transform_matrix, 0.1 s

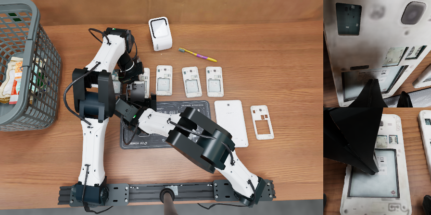R 379 113 14, 78 -3 -62, -3 -100 1, 94. L 422 116 18, -31 -32 -89, 19 -94 28, 0. Camera 63 32 783, 32 -1 -95, -3 -100 0
right matrix: 0.622 -0.030 0.782 0.379 -0.010 -0.999 -0.031 0.113 0.783 0.012 -0.622 0.014; gripper: 0.094
left matrix: 0.933 0.186 -0.309 0.422 0.081 -0.943 -0.324 0.116 -0.351 0.277 -0.894 0.018; gripper: 0.000

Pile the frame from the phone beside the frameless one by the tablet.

right matrix: 0.628 -0.028 0.778 0.378 -0.004 -0.999 -0.032 0.112 0.778 0.017 -0.628 0.012; gripper: 0.092
left matrix: 0.930 0.181 -0.320 0.419 0.076 -0.947 -0.314 0.117 -0.359 0.267 -0.894 0.012
